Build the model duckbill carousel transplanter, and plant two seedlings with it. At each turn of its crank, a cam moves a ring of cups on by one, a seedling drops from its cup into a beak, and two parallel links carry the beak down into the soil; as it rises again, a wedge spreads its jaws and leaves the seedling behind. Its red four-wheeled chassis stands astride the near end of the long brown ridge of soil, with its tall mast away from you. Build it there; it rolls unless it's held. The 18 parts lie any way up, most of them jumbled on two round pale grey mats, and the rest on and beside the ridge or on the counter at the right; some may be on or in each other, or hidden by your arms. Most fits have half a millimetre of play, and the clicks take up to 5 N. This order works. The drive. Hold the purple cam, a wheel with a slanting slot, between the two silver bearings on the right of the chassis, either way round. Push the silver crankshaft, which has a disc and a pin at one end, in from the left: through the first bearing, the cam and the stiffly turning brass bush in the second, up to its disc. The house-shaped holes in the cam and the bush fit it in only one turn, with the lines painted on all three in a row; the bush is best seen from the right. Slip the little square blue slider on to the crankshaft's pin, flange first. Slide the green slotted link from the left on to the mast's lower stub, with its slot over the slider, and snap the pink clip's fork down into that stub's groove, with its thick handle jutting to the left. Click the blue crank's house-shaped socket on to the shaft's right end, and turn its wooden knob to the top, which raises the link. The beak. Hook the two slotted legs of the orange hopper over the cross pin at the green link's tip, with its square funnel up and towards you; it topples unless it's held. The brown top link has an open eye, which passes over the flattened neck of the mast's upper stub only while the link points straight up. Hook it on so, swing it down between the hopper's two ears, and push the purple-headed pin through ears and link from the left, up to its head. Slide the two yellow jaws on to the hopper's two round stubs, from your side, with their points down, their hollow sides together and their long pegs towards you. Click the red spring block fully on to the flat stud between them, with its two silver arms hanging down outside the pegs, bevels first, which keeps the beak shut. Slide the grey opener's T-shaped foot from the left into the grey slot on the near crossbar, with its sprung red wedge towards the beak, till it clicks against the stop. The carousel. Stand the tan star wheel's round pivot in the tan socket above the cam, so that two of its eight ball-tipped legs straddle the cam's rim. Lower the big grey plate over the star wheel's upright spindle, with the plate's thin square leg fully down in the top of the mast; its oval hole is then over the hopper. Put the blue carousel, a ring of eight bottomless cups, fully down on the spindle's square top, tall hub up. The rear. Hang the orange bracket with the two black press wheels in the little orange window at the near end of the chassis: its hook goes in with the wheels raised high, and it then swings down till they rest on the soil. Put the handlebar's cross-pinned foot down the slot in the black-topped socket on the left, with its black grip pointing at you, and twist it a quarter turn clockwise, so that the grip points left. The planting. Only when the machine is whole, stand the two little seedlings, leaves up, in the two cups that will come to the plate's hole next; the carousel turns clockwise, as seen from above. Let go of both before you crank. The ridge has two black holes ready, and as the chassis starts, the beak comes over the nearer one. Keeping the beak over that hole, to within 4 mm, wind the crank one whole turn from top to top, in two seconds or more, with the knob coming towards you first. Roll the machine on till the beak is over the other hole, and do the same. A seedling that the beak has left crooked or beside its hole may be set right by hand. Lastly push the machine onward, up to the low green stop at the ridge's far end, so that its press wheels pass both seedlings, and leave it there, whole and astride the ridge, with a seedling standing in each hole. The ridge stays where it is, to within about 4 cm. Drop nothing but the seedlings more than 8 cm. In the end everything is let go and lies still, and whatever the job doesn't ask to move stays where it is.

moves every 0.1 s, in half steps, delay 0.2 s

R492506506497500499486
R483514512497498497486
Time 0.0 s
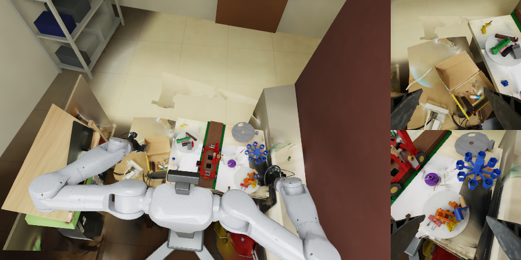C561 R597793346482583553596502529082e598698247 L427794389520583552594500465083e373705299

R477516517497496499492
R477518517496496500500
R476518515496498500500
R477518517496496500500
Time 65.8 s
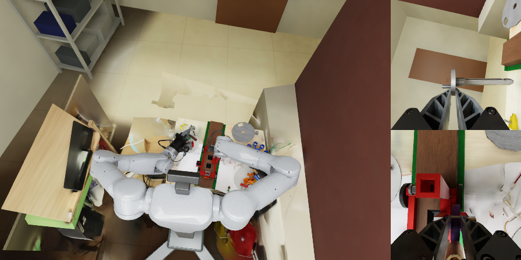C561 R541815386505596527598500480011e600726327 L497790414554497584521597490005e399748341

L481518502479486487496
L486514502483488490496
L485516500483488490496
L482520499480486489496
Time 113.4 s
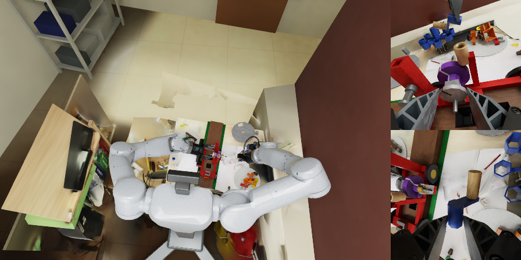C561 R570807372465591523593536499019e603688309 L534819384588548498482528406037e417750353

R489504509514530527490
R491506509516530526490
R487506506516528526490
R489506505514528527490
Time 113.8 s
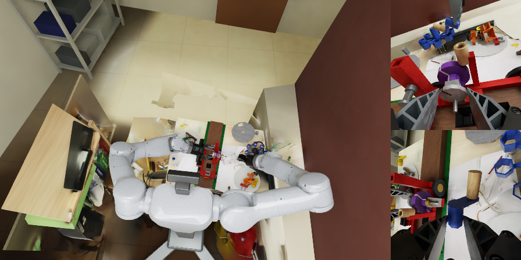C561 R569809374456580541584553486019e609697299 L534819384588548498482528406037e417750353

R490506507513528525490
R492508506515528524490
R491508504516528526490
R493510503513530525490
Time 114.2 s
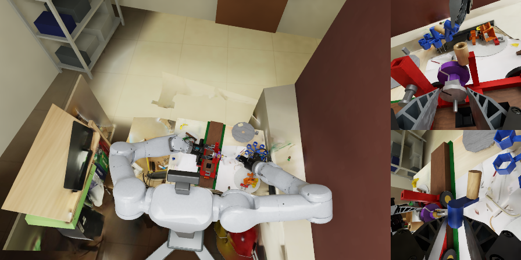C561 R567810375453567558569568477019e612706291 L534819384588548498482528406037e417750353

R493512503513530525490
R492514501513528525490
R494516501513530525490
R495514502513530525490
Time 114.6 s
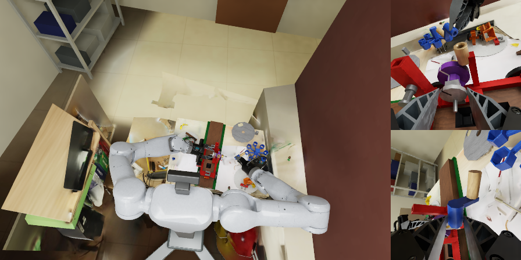C561 R565811377456551574552582474019e612718284 L534819384588548498482528406037e417750353

R494514501513530525490
R495512502513532525490
R494512505513532525490
R496512506513530525490
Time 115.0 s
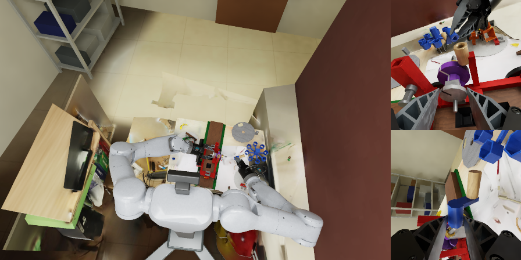C561 R565813378466537587532591474019e609733274 L534819384588548498482528406037e417750353

R496512506515530524490
R494512505512528521490e447574460
R489512505508524518490e450564467
R494508505509522516490
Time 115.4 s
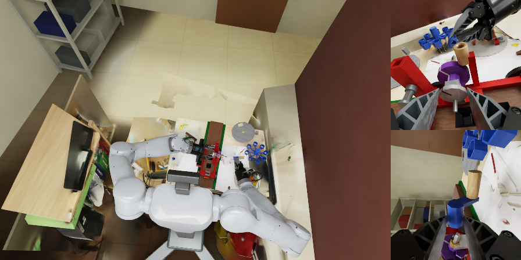C561 R564815379480523595512597479019e602748266 L534819384588548498482528406037e417750353

R495506502507512510490
R492504501502504505490
R491502504
R488502503501502502490
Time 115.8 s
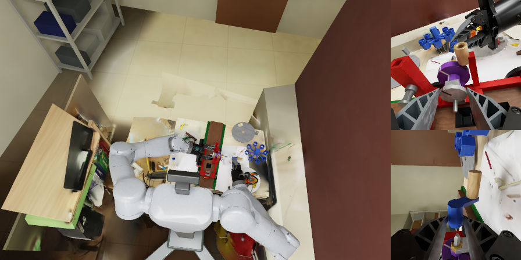C561 R563817379490517598501599483019e594757261 L534819384588548498482528406037e417750353

R493502503
R493504503501502502490
R495502502
R494502501501502502490
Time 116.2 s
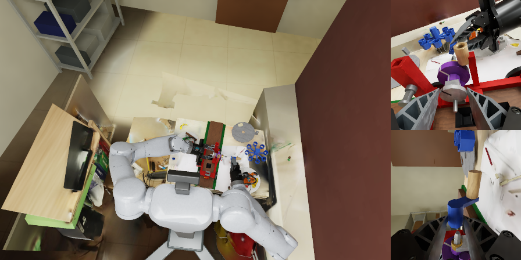C561 R561817380490516598499599484019e593758261 L534819384588548498482528406037e417750353

R495502502
R495502502
R495502502500504500490
R495502502
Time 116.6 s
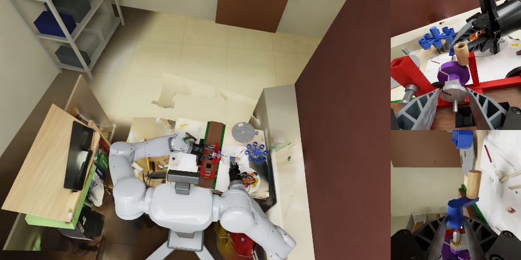C561 R560817380491516598498599484019e592760261 L534819384588548498482528406037e417750353

R492502501
R493500503501500502490
R493502503
R495502502501502502490
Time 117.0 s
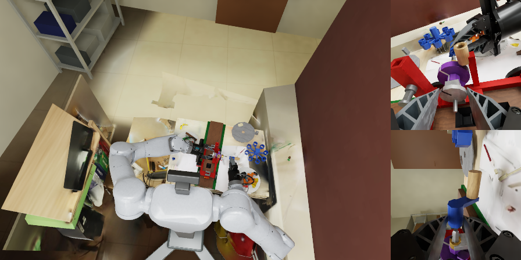C561 R559818380493516598498599484019e591761261 L534819384588548498482528406037e417750353

R494502501
R494500501
hold
hold
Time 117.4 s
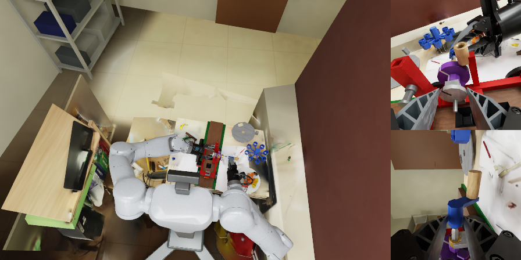C561 R558818380493515599497599485019e590762261 L534819384588548498482528406037e417750353

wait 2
R498500501
R496500502496500502490
R495500502
R495498502
R496500500
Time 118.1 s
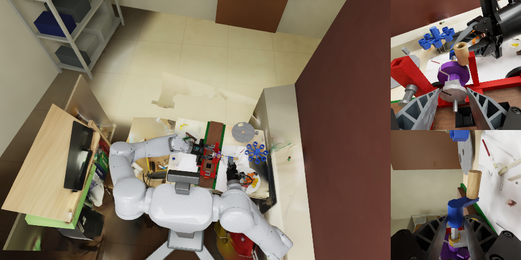C561 R557818381493516598496599484019e590762261 L534819384588548498482528406037e417750353

R494500501
R494502501
R492502501
R494502501
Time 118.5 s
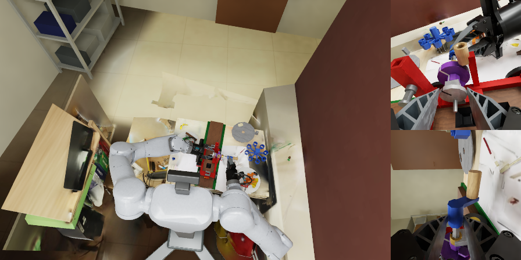C561 R556818381493516598497599483019e590762261 L534819384588548498482528406037e417750353

R496502502
R495500502
R494500501
R494500501
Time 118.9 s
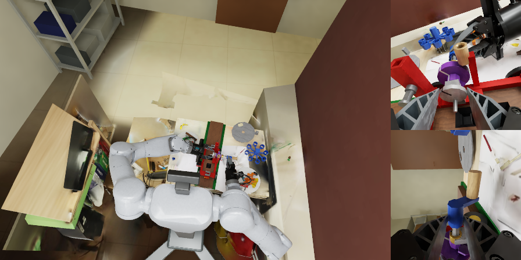C561 R555818381493516598496599484019e589763262 L534819384588548498482528406037e417750353

R494502501
R492500501
R492500501
R495500502
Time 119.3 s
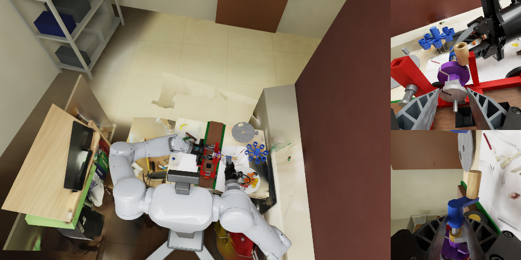C561 R554818381493516598497599483019e589763262 L534819384588548498482528406037e417750353

R493500503
R492500501
R492500501
R492500501
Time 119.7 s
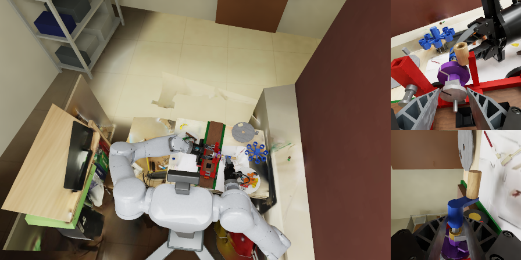C561 R553818382493516598497599483019e588764262 L534819385588548498482528406037e417750353

R490500502
R487500501
R489500500
R487500501
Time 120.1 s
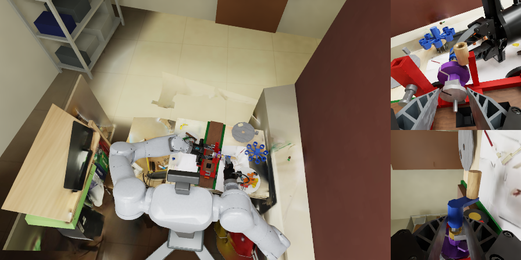C561 R553818382494516598497599483019e588764262 L534819385588548498483528406037e417750353

R485500500
R483500501
R500500500500500500490
hold
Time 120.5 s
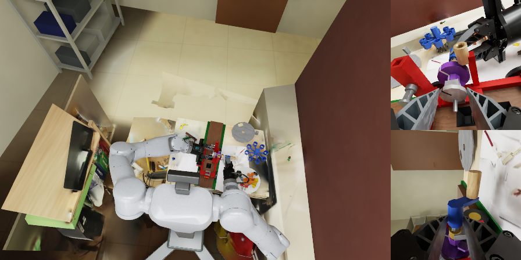C561 R553818382495516599497599483019e588765262 L534819385588548498483528406037e417750353

L500500496
L500500496
R496500500
R494500501
R492500501
R490500502
R487500501
R487500501
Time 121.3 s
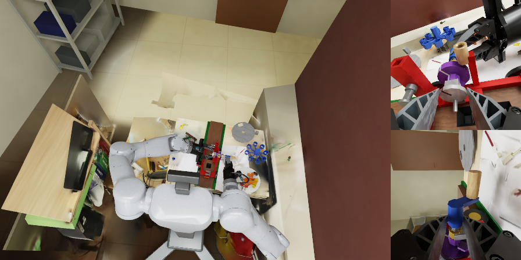C561 R553818382495516599498599484019e587765262 L534819385588548498483529406037e417750353

R486500502 L502500495
R486500502 L502500495
R483500501 L502500495
R480500500 L502500495
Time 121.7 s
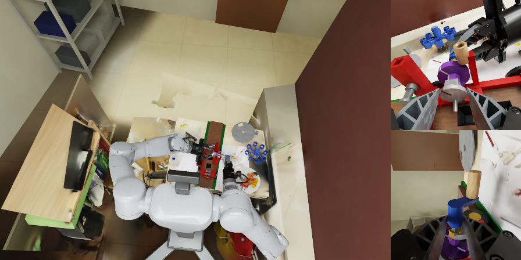C561 R553818383496516599498599484019e587765262 L533819385588548499483529406037e417750353

R500500500500500500490 L502500495
L501500493
L501500493
L502500495
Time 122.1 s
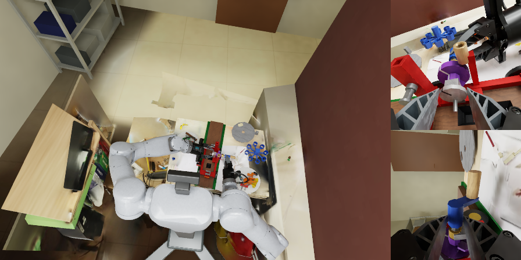C561 R553818383497516599498599484019e587766262 L533819386588548499483529406037e417750353

L502500495
R496500500 L501500493
R494500501 L501500493
R492500501 L502500495
R490500502 L502500495
R489500500 L501500493
R487500501 L501500493
R486500502 L503500492
R483500501 L503500492
R483500501 L503500492
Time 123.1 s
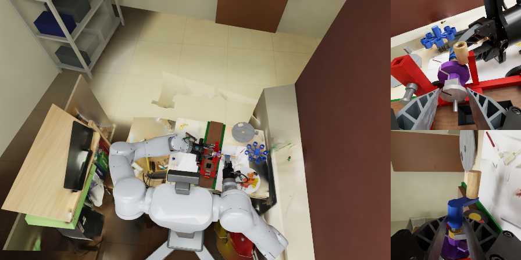C561 R553818383497516599499599484019e586766262 L533819386588548499483529406037e417750353

R483500501 L503500492
R480500500 L503500492
R478500501 L503500492
R480500500 L502500490
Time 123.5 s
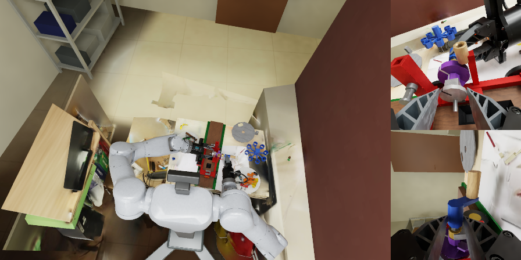C561 R552818383498516599499599484019e586766263 L533819386588548499483529406037e417750353

R480500500 L504500489
R479500498 L504500489
R479500498 L504500489
R481500497 L504500489
R481500497 L504500489
R479500498 L504500489
R479500498 L504500489
R484500498 L504500489
R488500497 L504500489
R489500496 L504500489
R492500497 L504500489
R494500496 L504500489
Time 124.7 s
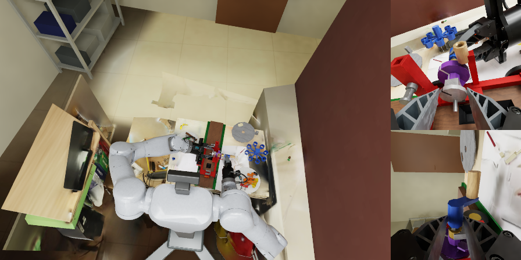C561 R552818383498516599499599484019e586766263 L533819386588548499484529406037e417750353

R496500495 L504500489
R498500496 L505500491
R499500498 L503500492
R501500497 L503500492
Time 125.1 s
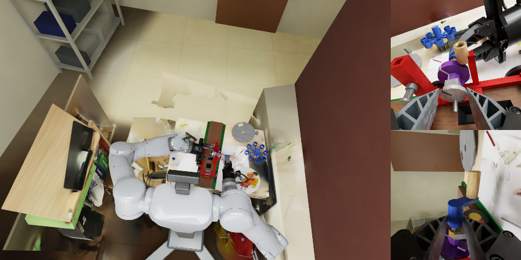C561 R552818383497516599499599484019e586766263 L533819386588548499483529406037e417750353

L504500494
R502502499 L502500495
R504502498 L502500495
R505500498 L502500495
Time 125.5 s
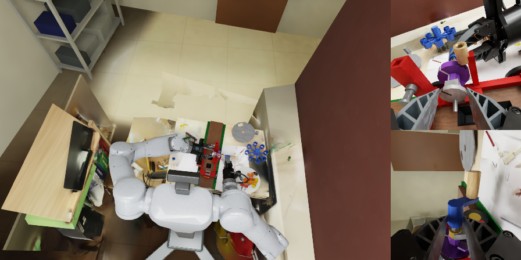C561 R553818383496516599498599484019e587765262 L533819385588548499483529406037e417750353

R507500497 L502500495
R508502499
R507502501
R507500501
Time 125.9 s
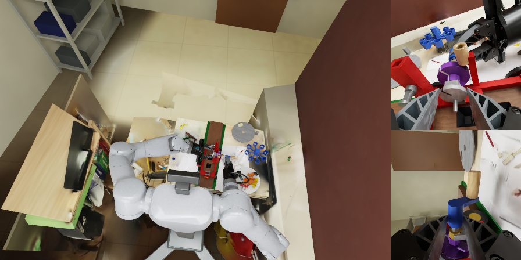C561 R553818382495516599498599484019e587765262 L534819385588548498483529406037e417750353

R507500501
R507500501
R507502501
R507500501
R504500500
R505500502
R505500502
R509500500
R511500500497502499490
R511500500
R513500499
R514500498497504499490
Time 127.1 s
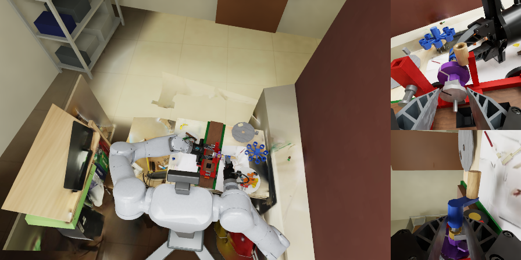C561 R553818382495517598497598483019e588764262 L534819385588548498483528406037e417750353

R514500498
R510500498
R505500498497502499490
R504500498
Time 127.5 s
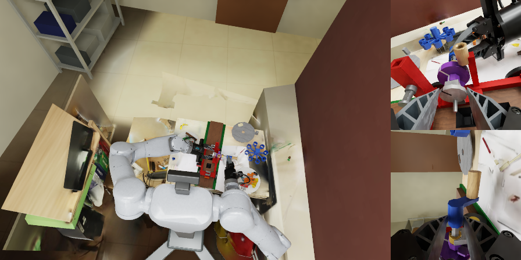C561 R555818382497518598497598482019e588764262 L534819385588548498482528406037e417750353

R501500497
R503502497496500502490
R502502495
hold
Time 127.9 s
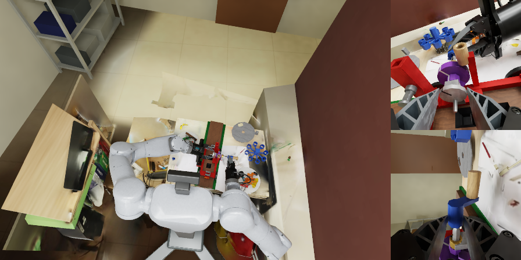C561 R557818382498519598498598481019e589763261 L534819384588548498482528406037e417750353

R497502497
R493502499
R491500500
R489500500
R490500502
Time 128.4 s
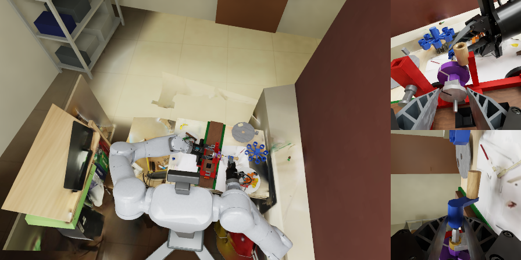C561 R557818381498520598497598480019e589762261 L534819384588548498482528406037e417750353

R492500501
R492500501
R492500501
R492500501
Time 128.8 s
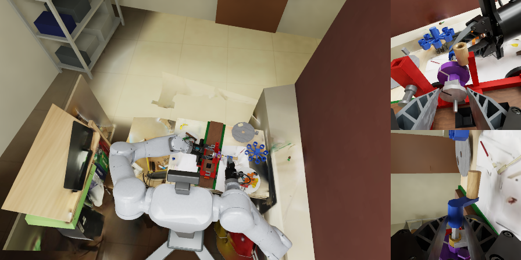C561 R556818381498521598497598479019e589763261 L534819384588548498482528406037e417750353

R492500501
R490500502
R488498503
R500500500
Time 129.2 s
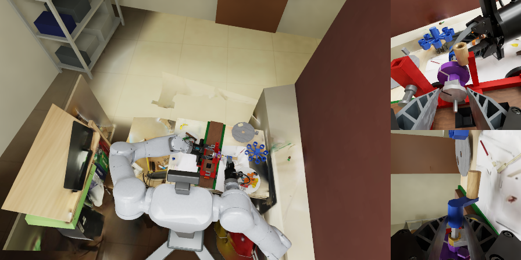C561 R556818381498521598497598479019e589763261 L534819384588548498482528406037e417750353

R500500500500500500490
hold
hold
hold
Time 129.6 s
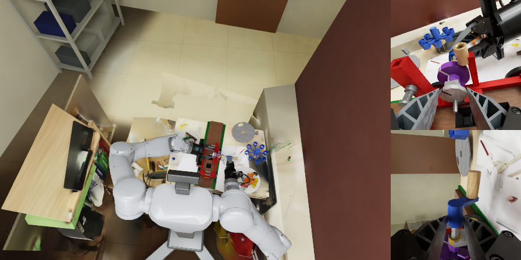C561 R556818382498520598497598479019e589763261 L534819384588548498482528406037e417750353

hold
R499500498
R501500497
R503500497
R505500496
R505500498
hold
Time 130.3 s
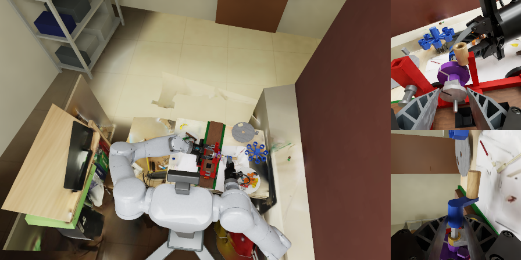C561 R556818381499521598498598479019e589763261 L534819384588548498482528406037e417750353

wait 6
R500500500
R499500503499498503490 L500500504
R497500503 L500500504
R496500502 L500500504
R495500502 L500500504
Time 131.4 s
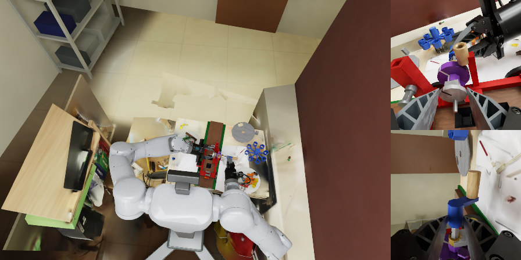C561 R556818381498521598497598479019e589763261 L534819384588548497482528406037e417750353

R493500503 L500500504
R493500503 L500500504
R492500501 L500500504
R490500502 L500500504
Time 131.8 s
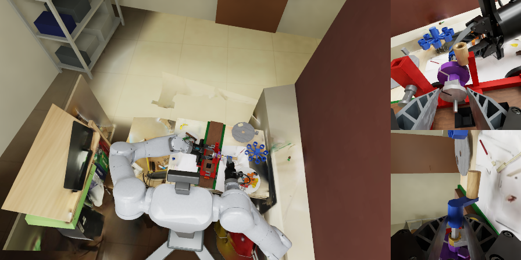C561 R556818381498521598497598479019e589763261 L534819384588548497482528406037e417750353

R488500503 L500500504
R486500502
R500500500500500500490
hold
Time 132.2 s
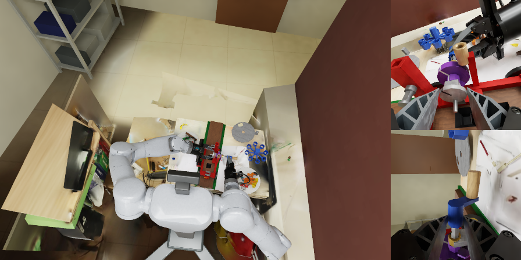C561 R556818382499521598497598479019e589763261 L534819384588548498482528406037e417750353

hold
hold
hold
R500500500
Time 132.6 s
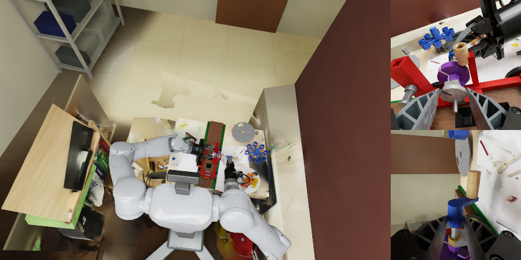C561 R556818382499521598497598479019e588763261 L534819384588548498482528406037e417750353

R501500497
R503500497
R505498498
R504498500
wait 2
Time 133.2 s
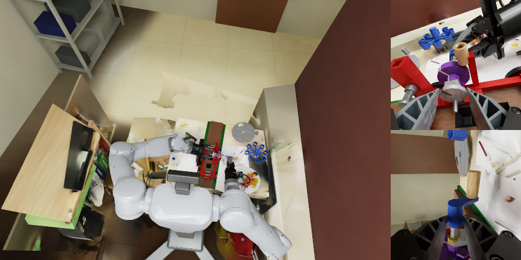C561 R556818381498521598497598479019e589763261 L534819384588548498482528406037e417750353

hold
R501498497
R500498496
R500498496498500501490
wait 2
